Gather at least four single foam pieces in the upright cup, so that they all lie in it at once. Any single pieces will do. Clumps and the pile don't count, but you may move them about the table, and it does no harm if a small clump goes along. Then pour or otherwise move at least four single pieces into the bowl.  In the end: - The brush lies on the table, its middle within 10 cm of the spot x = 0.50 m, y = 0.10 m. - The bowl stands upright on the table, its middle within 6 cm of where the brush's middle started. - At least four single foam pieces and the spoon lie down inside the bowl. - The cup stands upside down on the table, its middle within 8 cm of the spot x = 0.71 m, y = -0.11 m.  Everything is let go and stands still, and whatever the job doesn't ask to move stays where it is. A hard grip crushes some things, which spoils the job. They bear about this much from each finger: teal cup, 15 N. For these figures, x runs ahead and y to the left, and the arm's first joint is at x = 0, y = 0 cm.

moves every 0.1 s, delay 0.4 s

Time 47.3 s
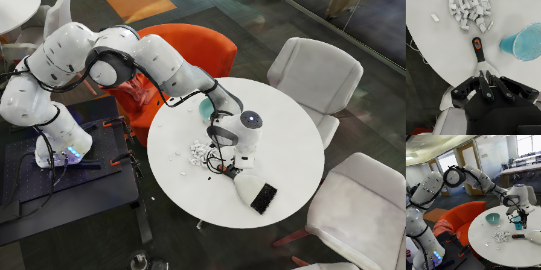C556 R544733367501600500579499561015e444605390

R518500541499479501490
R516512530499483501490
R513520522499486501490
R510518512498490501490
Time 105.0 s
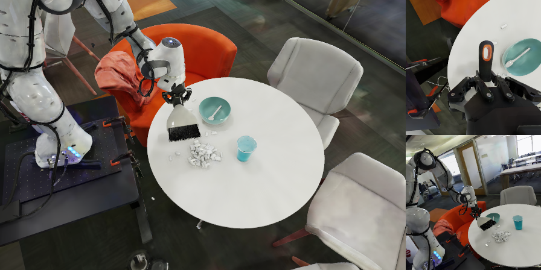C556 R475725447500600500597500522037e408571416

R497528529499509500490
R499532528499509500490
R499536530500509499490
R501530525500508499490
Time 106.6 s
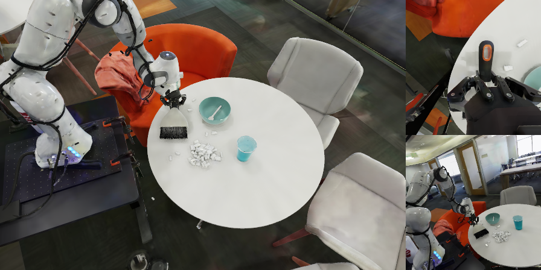C556 R467757469499600500600501506037e418596439

R503506505500503500490
R502505505501503500490
R502503505501503500490
R502502505501503500490
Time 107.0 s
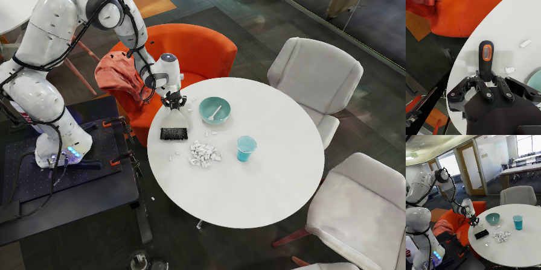C556 R468760470499600499600501506037e419598440

R503500504500503500490
R503499504500504500490
R503499504500504500490
R503499503500503500490
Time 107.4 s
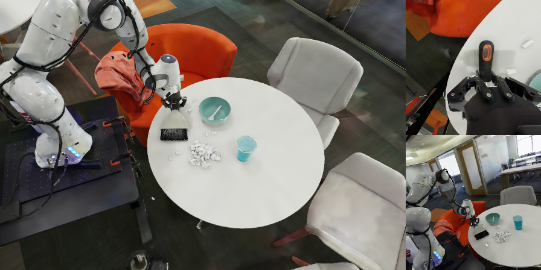C556 R467762470500600499600500506037e419600440

R503499503500503500490
R503499503500503500490
R503499503500503500490
R503499503500503500490
R502499502
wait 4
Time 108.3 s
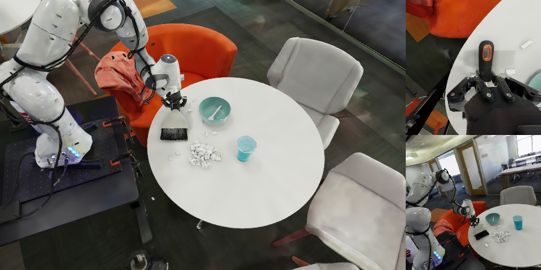C556 R468762471500600500600500504037e419600440

R499500500500501501520
R499500500500500501520
R499500500500500501520
R499500500500500501512
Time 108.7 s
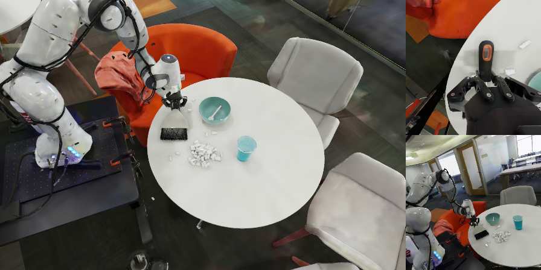C556 R468762471500600500600500503037e419600441

hold
hold
R498501499
R498501499
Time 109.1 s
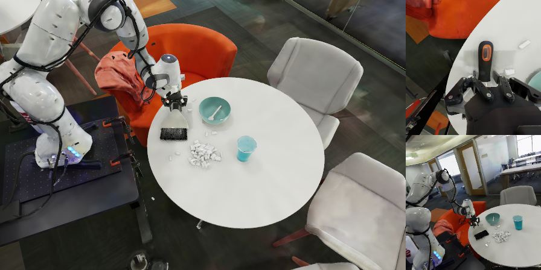C556 R469762471500600500600500503055e419600441

R498501499
R498501499
R498501499
hold
R499493499
R499486500
R505468498500499499500
R510450495500498499500
R525438487500494496500
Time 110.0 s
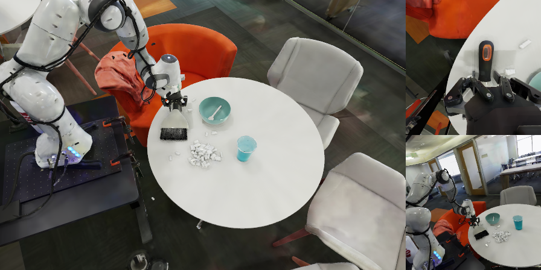C556 R468762471500600500600500502056e419600440

R535433478500490495500
R542435470500487493500
R545441466499486492500
R546449465499485492500
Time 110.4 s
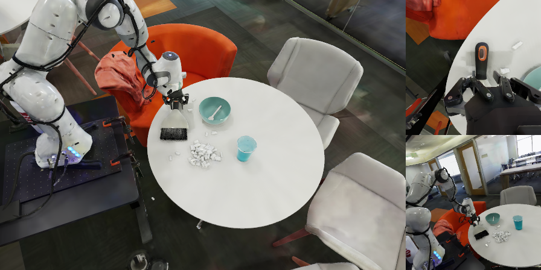C556 R472757472501600501600499502056e418597439

R545456466499485493500
R540470470499485493500
R538481474499486494500
R526499484499489495500
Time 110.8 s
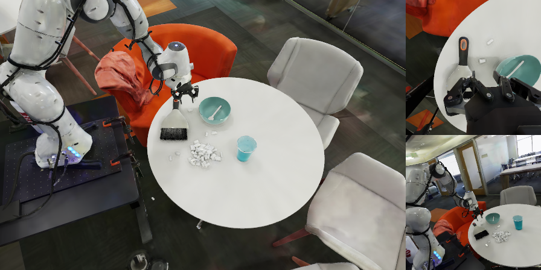C556 R487740466508600503599491511056e417588432

R516513493500492496500
R507518501500494497500
R505519504500495497500
R505513505500496497500
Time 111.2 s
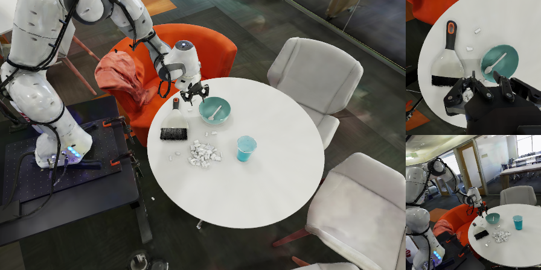C556 R500732457514599504597486521056e419584425

R506507504500496497500
R507502503500496497500
R507499503500497497500
R506499502500497497500
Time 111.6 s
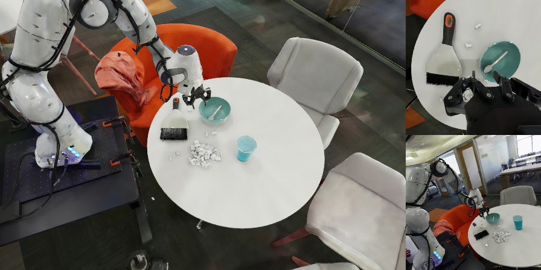C556 R501736455514599504596486524056e422587424

R505499502500497497500
R504500501500497497500
R504500501500497497500
R504500501500497497500
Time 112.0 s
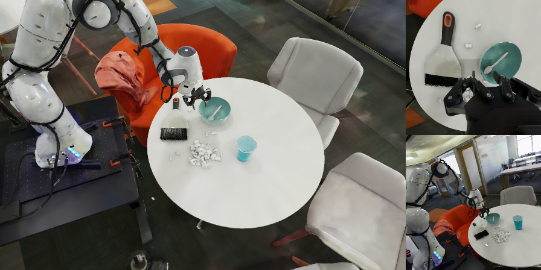C556 R502737455514599504596486524056e422588425

R504500501500497497500
R504500501500497497500
R503500501500497498500
R502500500500497498500
R501500500
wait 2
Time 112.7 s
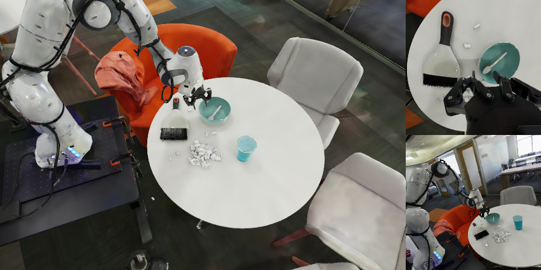C556 R503737456515599504595484525056e423588425

hold
hold
hold
R498500499
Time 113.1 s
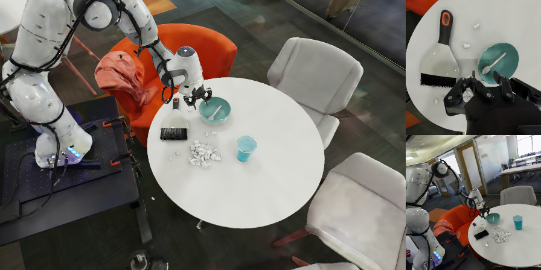C556 R503737456516599505595483527056e423588425

R498500499
R498505500500500500480
R499510502500500500480
R499519503500500500483
